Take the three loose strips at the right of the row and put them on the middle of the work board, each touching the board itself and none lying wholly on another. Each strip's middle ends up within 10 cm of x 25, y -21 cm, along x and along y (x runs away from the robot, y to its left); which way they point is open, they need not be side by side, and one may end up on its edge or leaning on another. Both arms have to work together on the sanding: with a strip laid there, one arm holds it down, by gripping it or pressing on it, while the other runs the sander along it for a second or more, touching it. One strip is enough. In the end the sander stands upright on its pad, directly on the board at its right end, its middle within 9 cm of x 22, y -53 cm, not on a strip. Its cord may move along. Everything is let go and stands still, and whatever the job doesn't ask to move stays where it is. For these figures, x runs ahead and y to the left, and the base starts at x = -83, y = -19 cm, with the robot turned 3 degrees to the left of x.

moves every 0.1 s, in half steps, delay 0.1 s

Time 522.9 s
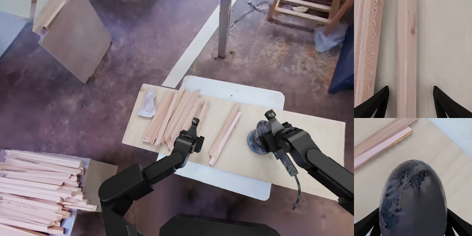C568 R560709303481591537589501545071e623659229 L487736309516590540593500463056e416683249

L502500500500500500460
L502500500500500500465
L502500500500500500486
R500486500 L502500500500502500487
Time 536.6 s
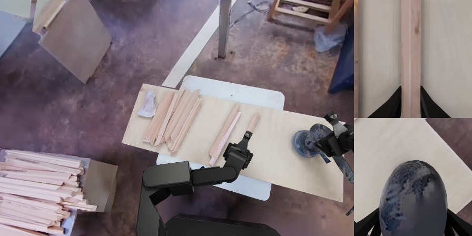C568 R607708297480594529586502551070e639651209 L536736293521591536587500450021e454685261

R505496512 L498496498
R505496512 L498496498
R505502510 L498496498
R505508510 L498496498
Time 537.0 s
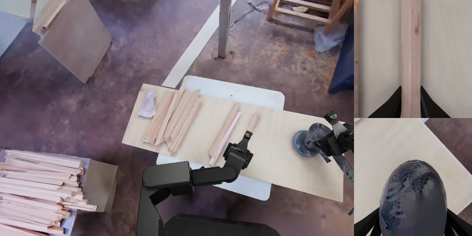C568 R607708298480593531586501551070e639651209 L536736293521591536587500450021e454685261

R507512507 L498496498
R507512505 L498496498
R506510503 L498496498
R506506503 L498496498
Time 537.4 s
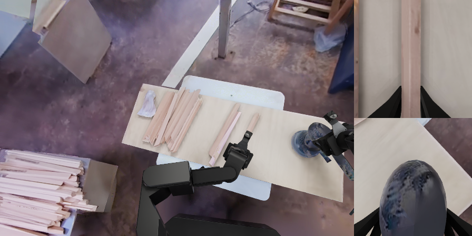C568 R607708298479592533586501551070e639652209 L536736293521591536587500450021e454685261

R506506503 L498496498
R506508503 L498496498
R506508503 L498496498
R506506503 L498496498
R506506503 L498496498
R506506501 L498496498
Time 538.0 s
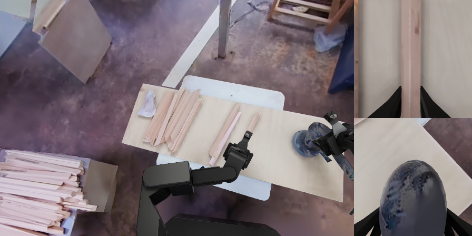C568 R607708299480592533586500551070e639652209 L536736293521591536587500450021e454685261

R508506501498502500530 L498494498500502500526
R508506501498502500530 L498492498500502500526
R508476503500502500526 L496460500500500500520
R502438502502500500508 L494426505
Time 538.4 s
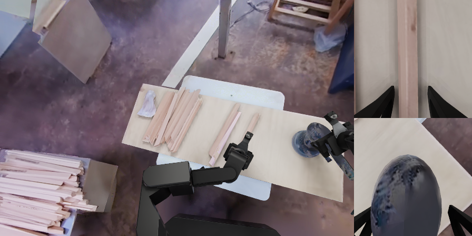C568 R609710298481593532587501549095e639652209 L536736292520592534586499450043e454684261

R501404494 L481396488
R505380487508498501500 L468376475510502495500
R516392474508498501500 L462390459510506495500
R521416464506498501500 L451412464508502497500
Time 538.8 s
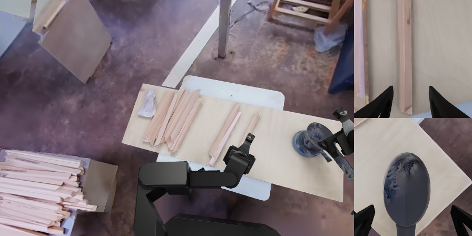C568 R611697296482594530587501549099e640648206 L533723285520593531586499450045e453676262

R508450475 L468442483508502497500e466444501
R495468492506496501500 L488462501510502497500e482458502
R484478499504494502500 L487474515508500499500
R484478499504494502500 L489476515506500499500
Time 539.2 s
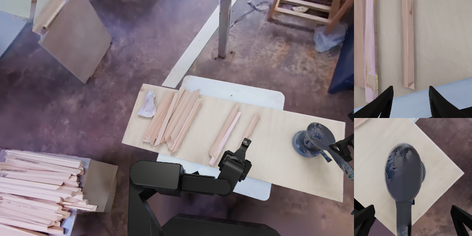C568 R615692292482593531588501547099e642646201 L530717280521593531586498449045e448669263

R486478499504496502500 L487476515506498499500
R486478499504496502500 L487476515506496497500
R490482501 L491480511506498497500
R494488501 L496490504
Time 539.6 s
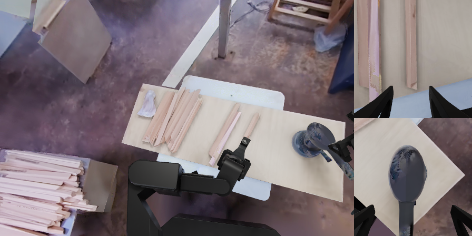C568 R613690292481593532587501549099e642646201 L528715281521592533586499449045e447668263

R498496500 L500492504
R498496500 L500492504
L500494502
hold
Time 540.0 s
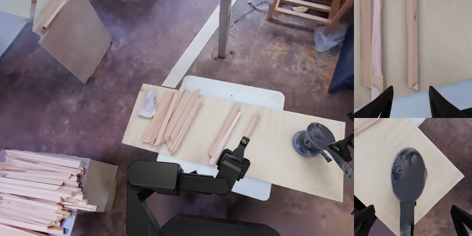C568 R613689292481593532587501549099e642646201 L528714281521592534586499449045e447668263

hold
hold
hold
hold
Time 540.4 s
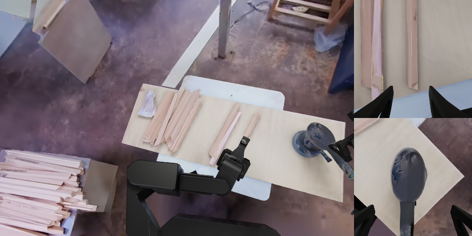C568 R613689292481593532587501549099e642646201 L528714281521592534586499449045e447668263

hold
hold
hold
hold
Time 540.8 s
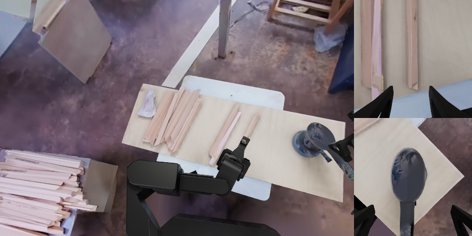C568 R613689292481593532587501549099e642646201 L528714281521592534586499449045e447668263

hold
hold
hold
hold
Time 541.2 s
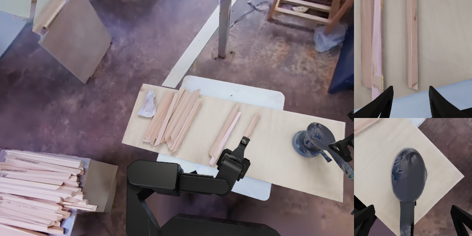C568 R613689292481593532587501549099e642646201 L528714281521592534586499449045e447668263

done
